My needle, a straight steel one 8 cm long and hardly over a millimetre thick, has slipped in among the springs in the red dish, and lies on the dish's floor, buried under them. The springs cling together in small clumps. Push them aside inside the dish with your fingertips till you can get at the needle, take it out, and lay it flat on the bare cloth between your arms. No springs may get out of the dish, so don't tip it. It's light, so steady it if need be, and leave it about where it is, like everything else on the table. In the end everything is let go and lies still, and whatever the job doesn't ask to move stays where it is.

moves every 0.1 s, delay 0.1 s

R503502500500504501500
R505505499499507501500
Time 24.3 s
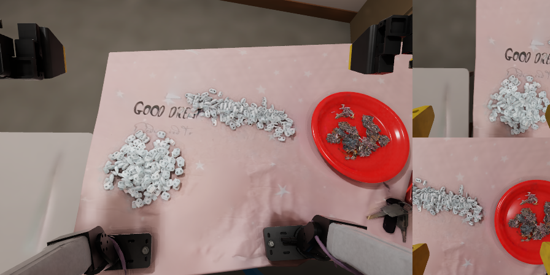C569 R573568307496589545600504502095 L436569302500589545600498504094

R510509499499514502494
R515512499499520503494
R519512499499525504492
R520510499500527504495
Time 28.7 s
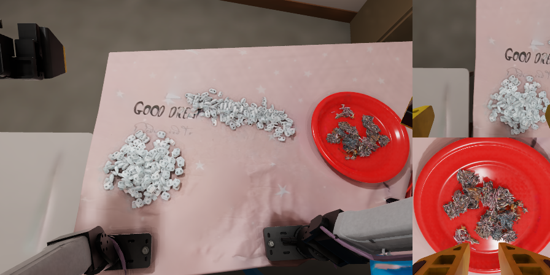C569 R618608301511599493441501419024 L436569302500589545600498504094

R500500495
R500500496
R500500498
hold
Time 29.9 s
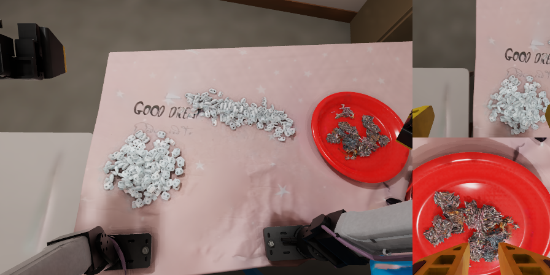C569 R621619292504599488432494427024 L436569302500589545600498504094

R510534496512510503500
R509530498511509503500
R506527502509506501500
R502526506507502501500
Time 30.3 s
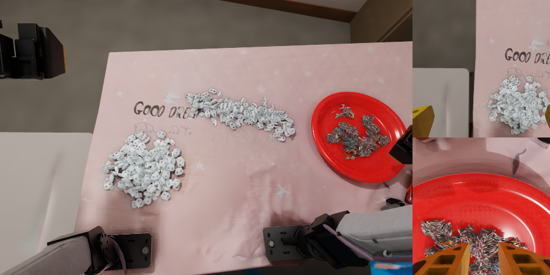C569 R624629287500600495424497435024 L436569302500589545600498504094

R500525506505501501500
R499520506505500501500
R498517505504500501500
R498515504504500501500
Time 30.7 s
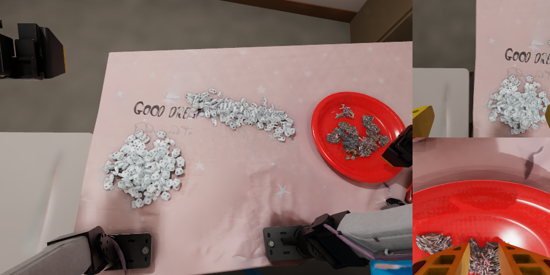C569 R625635288500600497424498436024 L436569302500589545600498504094

R498515503503500501500
R497513502
R496513502
R496513502
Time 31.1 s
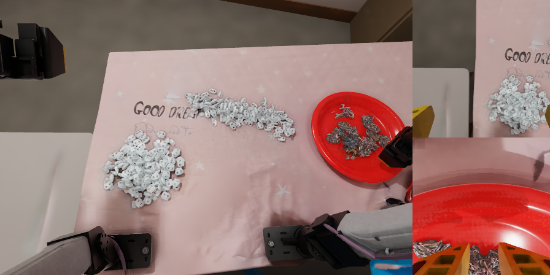C569 R625638288501600497423499436024 L436569302500589545600498504094

R496514502
R496512502
R496508502
R495506502
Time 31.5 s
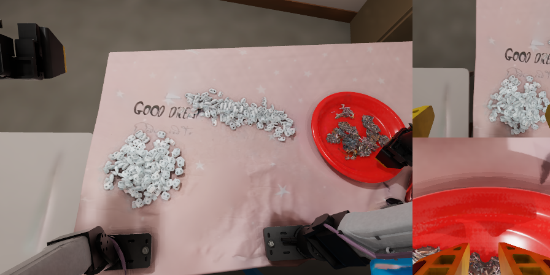C569 R625640288501600497423499436024 L436569302500589545600498504094

R495506501
R495505501
R494505501
R495504501
